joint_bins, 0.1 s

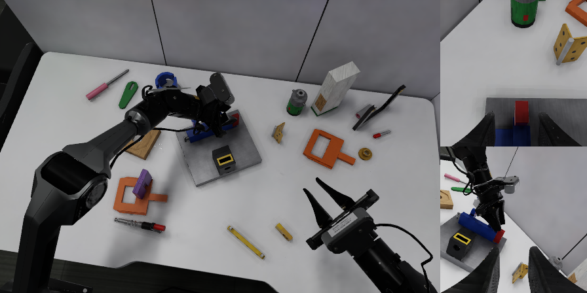R joints -10 66 -24 -77 -54 28, 292 -193 266, 73 65 -20, 67 -63 40, 22. L joints -23 136 -107 -45 36 68, 515 0 88, 35 -59 -72, -85 -52 1, 33. Camera 101 -46 870, 38 6 -92, 16 -99 0

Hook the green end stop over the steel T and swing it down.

128 128 128 128 128 128 55 132 126 127 131 130 123 159
